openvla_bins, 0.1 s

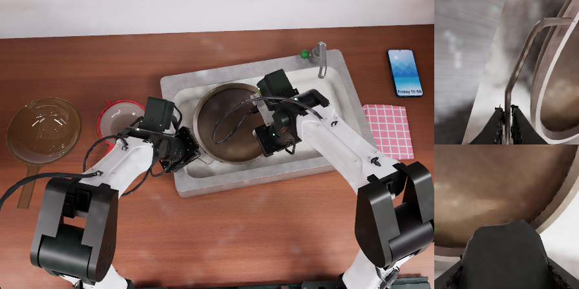R 135 -7 886, -6 22 97, 90 -40 14, 47. L -55 23 918, 49 12 86, 72 -61 -33, 4. Camera 909, -1 -38 -93

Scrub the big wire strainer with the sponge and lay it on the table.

133 118 133 136 123 124 16 128 128 128 128 128 128 0
